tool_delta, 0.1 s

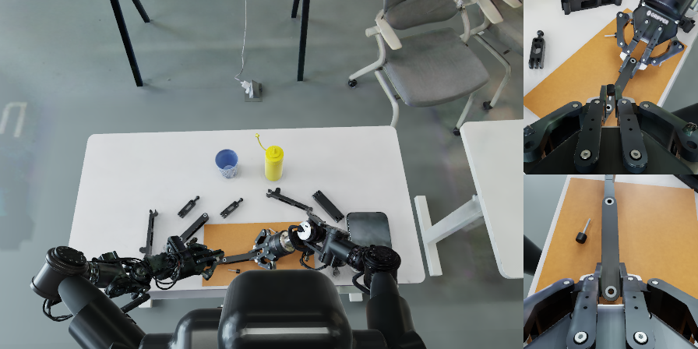R -38 1244 258, -66 74 -10, -15 0 99, 20. L -143 1168 245, 69 62 36, 58 -19 -79, 12. Camera 1272, -1 91 41, 100 1 0

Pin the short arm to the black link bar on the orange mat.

R497500500500499500488 L489504507498500524488
